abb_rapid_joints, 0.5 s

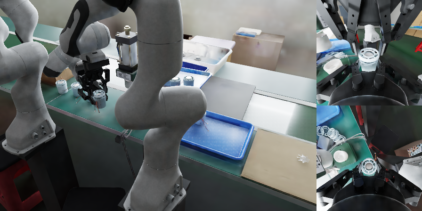R joints 40 5 24 -134 -3 131 137, 211 124 154, -4 -11 -99, -91 42 -1, 52. L joints 88 40 -74 -165 -24 132 97, 213 127 105, -39 -84 -37, -91 42 0, 51. Camera -515 -587 744, 72 40 -57, 48 -88 -1
T_ROB_R: MoveAbsJ [40.4,4.8,23.9,-133.6,-3.2,131.1,136.8], vmax, fine, tool0;
T_ROB_R: g_MoveTo 52.4;
T_ROB_L: MoveAbsJ [88.4,39.6,-73.7,-164.7,-23.9,132.5,97.0], vmax, fine, tool0;
T_ROB_L: g_MoveTo 50.8;

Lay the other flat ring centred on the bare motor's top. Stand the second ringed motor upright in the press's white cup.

T_ROB_R: MoveAbsJ [40.3,5.4,23.8,-133.9,-3.2,131.8,136.7], vmax, fine, tool0;
T_ROB_R: g_MoveTo 12.4;
T_ROB_L: g_MoveTo 10.9;
